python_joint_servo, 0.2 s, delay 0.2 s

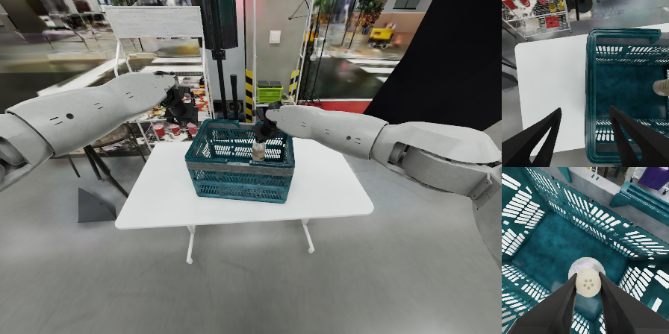R joints -86 -20 97 62 -109 -47 -21, 828 14 240, 47 24 -85, 46 -89 0, 30. L joints 95 47 -98 -71 123 54 -33, 814 316 334, 47 -4 -88, -8 -100 0, 68. Torso joints -310. Base. Camera 157 58 715, 72 0 -70, 0 -100 0
right.servo_j([-1.506, -0.354, 1.688, 1.081, -1.894, -0.819, -0.372])
right.gripper.move(0.030)
left.servo_j([1.664, 0.825, -1.710, -1.241, 2.148, 0.945, -0.571])
left.gripper.move(0.068)
torso.move(-0.310)
base.move(0.000, 0.000, 0.000)

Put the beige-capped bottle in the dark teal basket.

right.servo_j([-1.428, -0.328, 1.659, 1.022, -1.792, -0.785, -0.332])
right.gripper.move(0.000)
left.gripper.move(0.067)
